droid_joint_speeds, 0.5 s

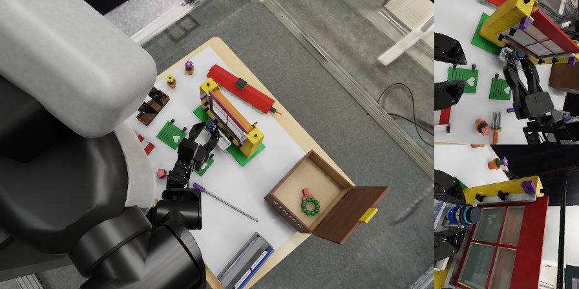R joints 11 -19 53 -86 -10 -8 -24, 301 35 100, 81 40 -43, 45 -89 1, 35. L joints 45 62 -7 -133 13 25 -22, 199 169 173, 24 -59 -77, -93 -37 0, 22. Camera 117 -236 1142, 15 19 -97, 78 -62 0

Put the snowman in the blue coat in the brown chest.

[0.05, -0.08, 0.00, -0.26, -0.01, 0.16, -0.04, 0.69, 0.00, 0.00, 0.00, 0.00, 0.00, 0.00, 0.00, 0.77]
